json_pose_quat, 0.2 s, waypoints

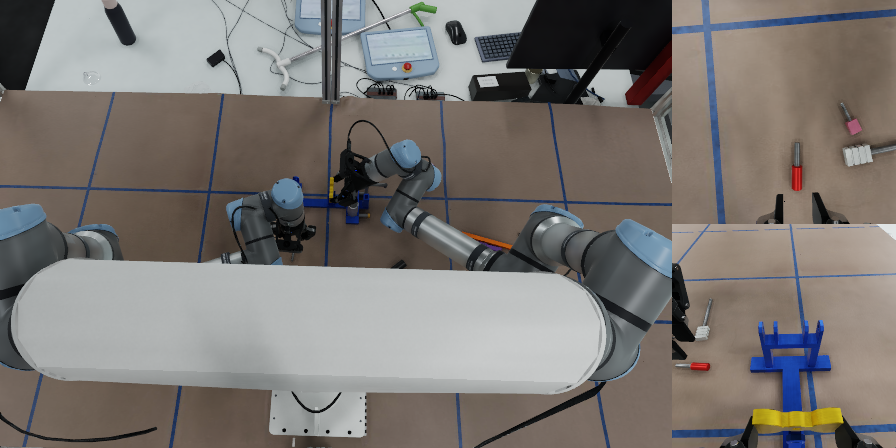R 567 -26 102, 1 64 -77, 100 -3 -1, 72. L 409 91 81, 0 1 -100, 8 100 1, 29. Camera -153 -25 1505, 40 -1 -92, 2 -100 1
{"right": {"position": [0.567, -0.026, 0.102], "rotation": [0.241, -0.675, -0.654, -0.243], "gripper": 0.072}, "left": {"position": [0.409, 0.091, 0.081], "rotation": [0.000, -0.040, -0.999, -0.003], "gripper": 0.029}}

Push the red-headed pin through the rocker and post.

{"right": {"gripper": 0.032}, "left": {"position": [0.407, 0.094, 0.060], "rotation": [0.000, -0.046, -0.999, -0.003], "gripper": 0.030}}
